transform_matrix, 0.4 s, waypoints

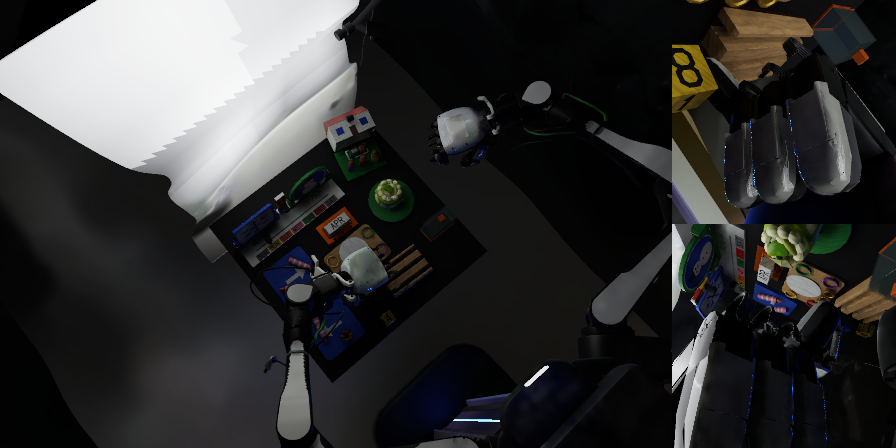R 407 -290 161, -43 44 -79, -71 -70 0, 24, tips 40 96 67, 43 46 72, 23 74 5, 38 72 -9, 49 71 -26. L 343 36 37, -55 -1 -83, -7 -100 7, 24, tips 34 -98 74, 34 -46 75, 17 -76 7, 31 -76 -4, 42 -79 -24. Camera 215 248 1392, 21 -19 -96, -68 -74 0
right matrix: 0.552 -0.712 -0.434 0.407 -0.561 -0.703 0.438 -0.290 -0.617 0.002 -0.787 0.161; gripper: 0.024; thumb: 0.040 0.096 0.067; index: 0.043 0.046 0.072; middle: 0.023 0.074 0.005; ring: 0.038 0.072 -0.009; little: 0.049 0.071 -0.026
left matrix: 0.829 -0.074 -0.554 0.343 -0.098 -0.995 -0.014 0.036 -0.550 0.066 -0.833 0.037; gripper: 0.024; thumb: 0.034 -0.098 0.074; index: 0.034 -0.046 0.075; middle: 0.017 -0.076 0.007; ring: 0.031 -0.076 -0.004; little: 0.042 -0.079 -0.024

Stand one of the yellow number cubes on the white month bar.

right matrix: 0.553 -0.710 -0.435 0.407 -0.560 -0.704 0.437 -0.290 -0.617 0.002 -0.787 0.161; gripper: 0.028; index: 0.043 0.047 0.072
left matrix: 0.984 -0.095 -0.154 0.393 -0.123 -0.975 -0.187 0.023 -0.133 0.203 -0.970 0.057; gripper: 0.010
